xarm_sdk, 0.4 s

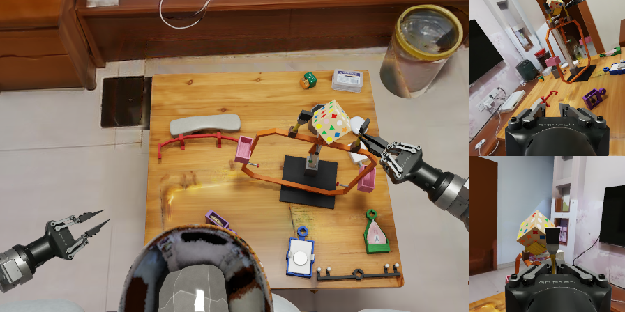R 444 -305 362, 63 78 -2, 78 -62 5, 7. L 307 261 243, 61 -73 -30, -76 -44 -47, 23. Camera -64 -32 1318, 44 0 -90, 0 -100 0
right.set_servo_cartesian([444.2, -305.0, 362.4, 112.9, -86.8, 118.4])
right.set_gripper_position(62)
left.set_servo_cartesian([307.3, 260.5, 243.0, -122.6, -55.8, -112.2])
left.set_gripper_position(195)

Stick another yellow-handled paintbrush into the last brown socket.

right.set_servo_cartesian([443.2, -304.0, 380.0, 114.0, -86.9, 117.2])
right.set_gripper_position(0)
left.set_gripper_position(201)
